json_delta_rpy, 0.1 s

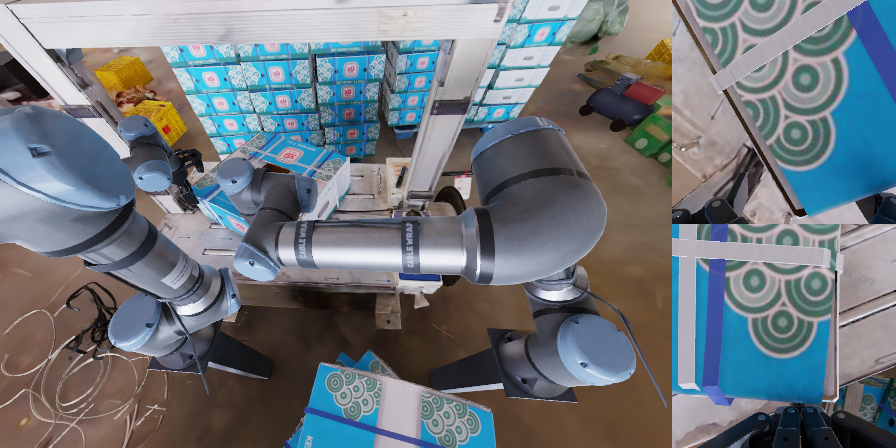R 258 227 142, 9 -3 -100, -36 -93 0, 0. L 459 595 138, 17 12 -98, -79 -58 -21, 88. Camera -115 3 757, 59 7 -80, 7 -100 -4

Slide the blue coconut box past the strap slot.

{"right": {"position": {"x": 2.8, "y": 0.3, "z": 0.2}, "rotation": {"roll": -0.1, "pitch": 0.0, "yaw": -0.1}}, "left": {"position": {"x": 2.7, "y": 0.0, "z": 0.5}}}
